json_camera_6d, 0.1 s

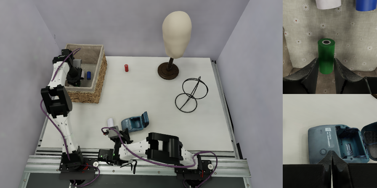R -86 202 966, 5 -74 67, 90 -26 -35, 0. L -416 -61 1107, -3 29 96, 100 3 2, 25. Camera 991, 0 -51 -86
{"right": {"position": [-0.086, 0.202, 0.966], "rotation": [-0.437, -0.618, -0.654, 0.898, -0.261, -0.354], "gripper": 0.000}, "left": {"position": [-0.416, -0.061, 1.107], "rotation": [0.027, -0.957, 0.287, 0.999, 0.034, 0.018], "gripper": 0.025}}

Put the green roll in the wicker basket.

{"right": {"position": [-0.082, 0.221, 0.989], "rotation": [-0.457, -0.679, -0.575, 0.888, -0.310, -0.340], "gripper": 0.000}, "left": {"position": [-0.415, -0.070, 1.113], "rotation": [0.044, -0.972, 0.231, 0.999, 0.041, -0.015], "gripper": 0.010}}
